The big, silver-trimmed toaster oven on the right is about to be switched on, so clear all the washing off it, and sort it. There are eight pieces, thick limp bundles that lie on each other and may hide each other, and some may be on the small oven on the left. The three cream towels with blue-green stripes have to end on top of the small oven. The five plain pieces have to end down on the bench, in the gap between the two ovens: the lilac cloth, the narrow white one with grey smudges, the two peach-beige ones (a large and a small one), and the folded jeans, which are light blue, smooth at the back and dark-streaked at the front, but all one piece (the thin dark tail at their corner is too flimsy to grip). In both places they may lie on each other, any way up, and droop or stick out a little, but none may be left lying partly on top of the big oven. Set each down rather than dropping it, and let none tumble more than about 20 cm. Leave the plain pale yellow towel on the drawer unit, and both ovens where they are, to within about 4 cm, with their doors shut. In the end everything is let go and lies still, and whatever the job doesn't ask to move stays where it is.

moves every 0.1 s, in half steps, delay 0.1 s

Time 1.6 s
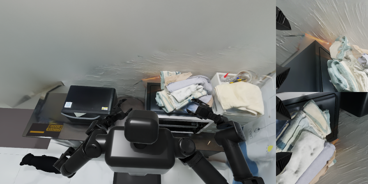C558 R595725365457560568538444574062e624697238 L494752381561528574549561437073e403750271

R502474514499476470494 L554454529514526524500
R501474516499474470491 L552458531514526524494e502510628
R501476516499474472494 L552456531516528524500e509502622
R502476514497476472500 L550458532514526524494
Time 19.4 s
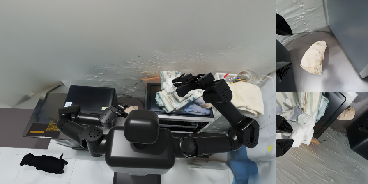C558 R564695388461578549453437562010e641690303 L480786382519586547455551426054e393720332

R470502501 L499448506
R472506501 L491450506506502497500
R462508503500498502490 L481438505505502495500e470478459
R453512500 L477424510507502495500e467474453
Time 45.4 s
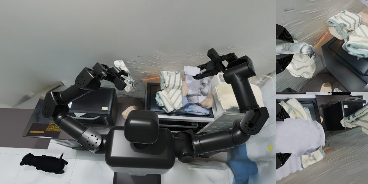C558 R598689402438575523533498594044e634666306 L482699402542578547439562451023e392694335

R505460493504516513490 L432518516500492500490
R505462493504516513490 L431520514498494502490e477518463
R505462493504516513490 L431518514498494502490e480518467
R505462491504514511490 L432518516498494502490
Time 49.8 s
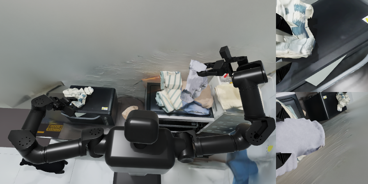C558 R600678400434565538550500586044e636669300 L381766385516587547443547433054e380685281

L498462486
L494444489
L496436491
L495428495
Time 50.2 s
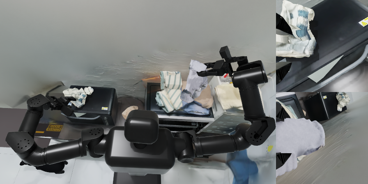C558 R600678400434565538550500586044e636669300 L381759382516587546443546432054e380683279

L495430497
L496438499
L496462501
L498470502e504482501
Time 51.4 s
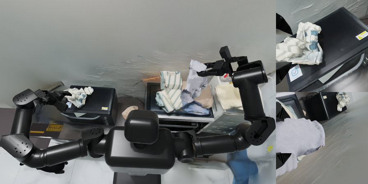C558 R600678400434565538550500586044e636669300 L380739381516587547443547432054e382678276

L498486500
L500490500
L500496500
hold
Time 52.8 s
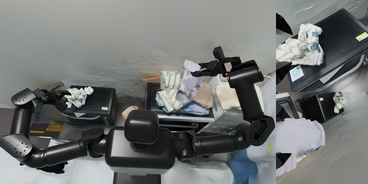C558 R589677399432563538550501587044e636668300 L380737381516587547443547432054e382677276

R430504496502496500490
R426504495
R430504494500496500490
R428504496
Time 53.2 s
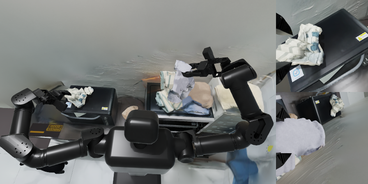C558 R575677398431562537548501588044e635665301 L380737381516587547443547432054e382677276

R429506498500496500490
R428508496
R431510500
R429512502502496500490
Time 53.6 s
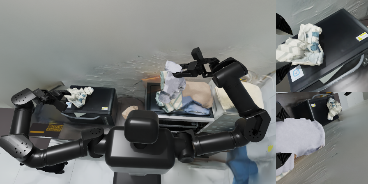C558 R560678398430562536546501589044e632661303 L380737381516587547443547432054e382677276

R430512504
R430514504500496500490
R428516505
R432518506500496500490e483490531
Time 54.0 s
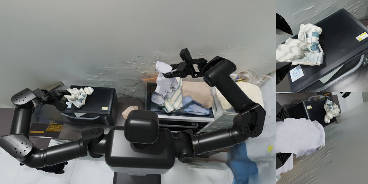C558 R546680398429561535544501590044e628657307 L380737381516587547443547432054e382677276

R432520508e482492534
R429522511
R430522508500496502490
R433524510
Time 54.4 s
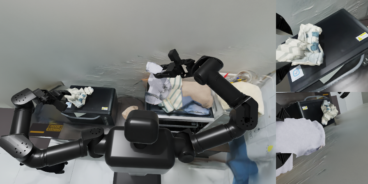C558 R532684400428561534543500590044e624655314 L380737381516587547443547432054e382677276

R433524512
R432524508
R433524510500496500490
R431526510
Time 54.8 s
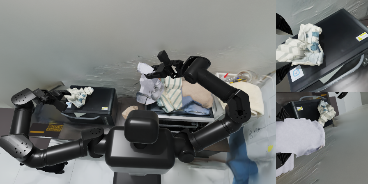C558 R518688402427560533542500591044e618652320 L380737381516587547443547432054e382677276

R433526512
R435528513500498502490
R435532513
R439534513500498500490
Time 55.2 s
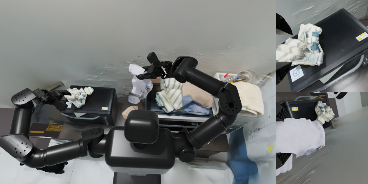C558 R505693404426560532540500592044e610650328 L380737381516587547443547432054e382677276

R447542511499496496490
R454552516
R458556516497500496490
R468562514495500495490
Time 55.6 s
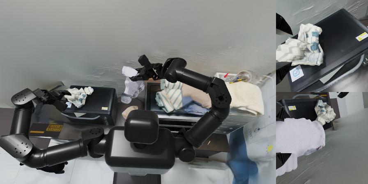C558 R493704407427562530538500592044e602651336 L380737381516587547443547432054e382677276

R474566515497500492490
R478570516497500492490
R486570513497500492490e480526534
R494574513497500492490
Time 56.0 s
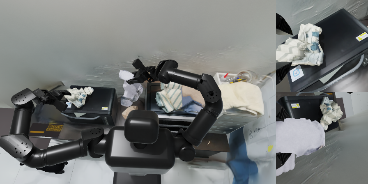C558 R489717409431566528538500593044e596654342 L380737381516587547443547432054e382677276

R496572511497500492490
R496574511497502492490
R500576512497502492490
R500574510495500493490
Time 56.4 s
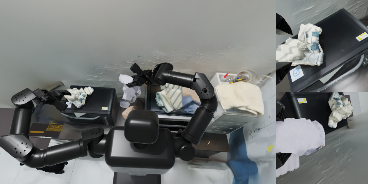C558 R488730411434570527538500592044e593658347 L380737381516587547443547432054e382677276

R500574510494502491490
R500574510496502491490
R501574508496500491490
R501576508497502492490
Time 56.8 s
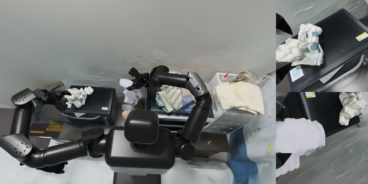C558 R489746412440576525538500592044e588664352 L380737381516587547443547432054e382677276

R501576508497502492490e484542525
R503576506496502491490
R501572504495502493490
R501574504495502493490
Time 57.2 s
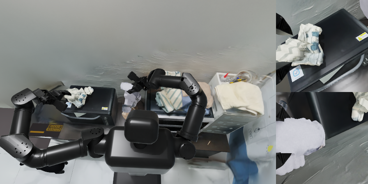C558 R489759414444579524540500592044e584670356 L380737381516587547443547432054e382677276

R503576506496502491490
R500578502496502491490e479552520
R500580500496504491490e483560519
R496574501495504493490
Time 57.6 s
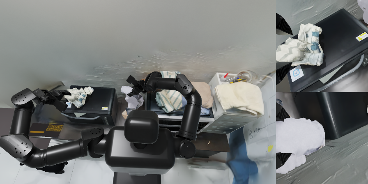C558 R490773415449583523541500591044e579678360 L380737381516587547443547432054e382677276

R487570496495504493490
R487574496497506492490
R491554494497504494490e485548509
R489554494497504494490e485554507
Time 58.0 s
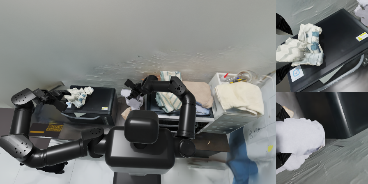C558 R488788414455587522544500590044e573688362 L380737381516587547443547432054e382677276

R477558498495506497490
R480550489
R484540493
R485540497500504498490e486546500
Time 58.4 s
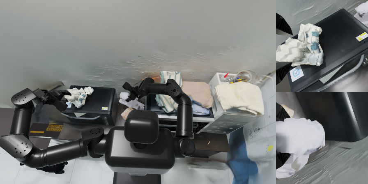C558 R485796414457588522546501589044e569696363 L380737381516587547443547432054e382677276

R488532492e492542499
R483528487
R481524495
R484528493
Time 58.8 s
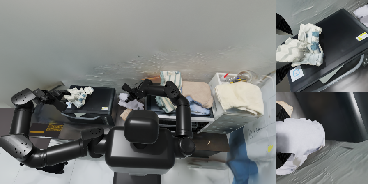C558 R482801414458588523548500588044e567702363 L380737381516587547443547432054e382677276

R494524491e495530497
R500526490e499534496
R502528489
R504532489
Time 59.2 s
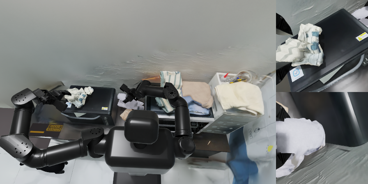C558 R478802415456587523548500588044e565706363 L380737381516587547443547432054e382677276

R506534487497500494490
R507534484497500494490
R509536484497500494490e499532494
R511538482495500495490e501536494
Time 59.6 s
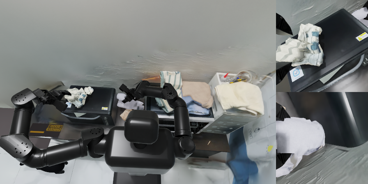C558 R476803416456586525548499588045e564707363 L380737381516587547443547432054e382677276

R515534479493500495540
R519532478493500493540
R517532479493500495540
R505514491498500498528
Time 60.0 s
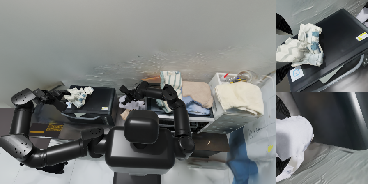C558 R478807413458588522548501588079e564711362 L380737381516587547443547432054e382677276

R503508495500500498515
R504506497500500498507
R502504498
hold
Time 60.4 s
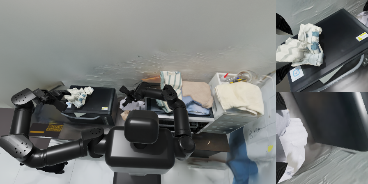C558 R478808413458588522548500588094e564711362 L380737381516587547443547432054e382677276

hold
hold
hold
hold
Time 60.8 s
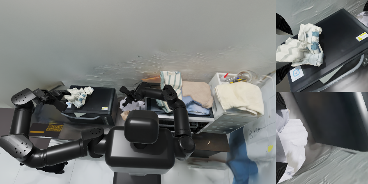C558 R478808413459588522548500588094e564711362 L380737381516587547443547432054e382677276

hold
hold
hold
hold
R505480495 L521498506500504500500
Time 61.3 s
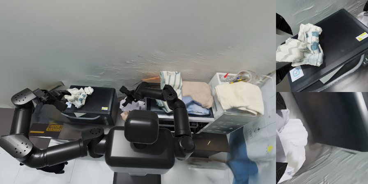C558 R478808413459588522548500588094e565711362 L380737381516587547443547432055e382677276

R513458492 L544496510500506500500
R518436497 L564494515502508500500
R518428497 L570494516502510500500
R511424496 L568492516502510500500
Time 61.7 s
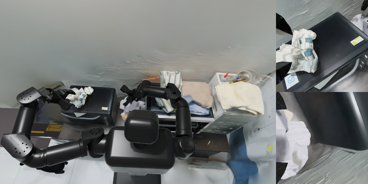C558 R481800411459589521548501588094e569707363 L389736383518587546440547435055e382677277

R508422499e531472501 L564492517502510500500
R504438501e524484500 L546494510502506500500
R504438501 L540496509502506500500e501492508
R508430499502498502500 L541494511e500492510
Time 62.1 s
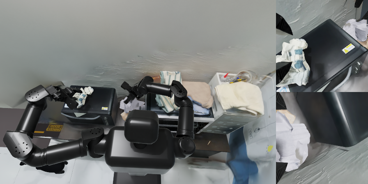C558 R484787409459589521548501588094e575700363 L401735386521586547436548440055e382677278

R511418504 L544496510500506500500
R507444503 L532498507
R516448501506498497500 L530496507500504500500
R532442494505494495500 L538496509502506500500
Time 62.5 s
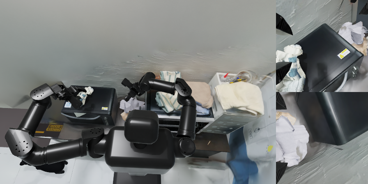C558 R486776409459589522547500588094e578694362 L407734387522586546435548441055e382677280

R534426496508494497500 L547496512502508500500
R522450498506496499500 L530498509
R524454496506496499500 L530496507500504500500
R537446491508494497500 L538496509500504500500
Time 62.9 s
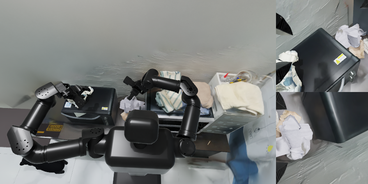C558 R492766407461589523543495590094e584687361 L415734389523586546432548444055e381678282

R541432493509494496500 L547494512502506500500
R525452494506494497500 L534496506
R525454494506494497500 L532496507502506500500
R535446492508494497500 L540496509500506500500
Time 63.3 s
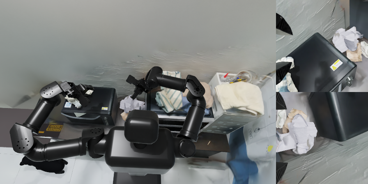C558 R499756405463589525539491592094e590681358 L422733391525585546430549447055e380680285

R541434493509494496500 L549496512500506500500e497508527
R524458496506496499500 L532496507e498500514
R526458495506496499494 L538498508502506500500
R539450489508494497494 L557494514502508500500
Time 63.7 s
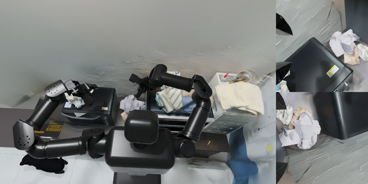C558 R506747404464589527535486592094e595676354 L429732393526585545428549450055e380682290

R526458497508496497495 L544496510502506500500
R527462493506494497500 L545494512502506500500
R540456487505492495500 L558494516502508500500
R551444489509494496500 L574492515502512498500
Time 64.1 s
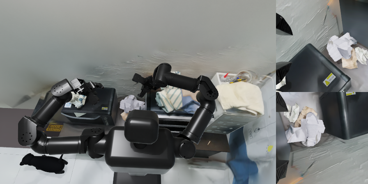C558 R514739401466590529530481593088e602672350 L441731396529585544426549454055e379692300

R551448487509492496500 L572490516502510500500
R554454486509492496495 L572490518504510499500
R556456484509492494495 L575486519504510497500
R560462483509492494494e547474445 L573486520504510497500
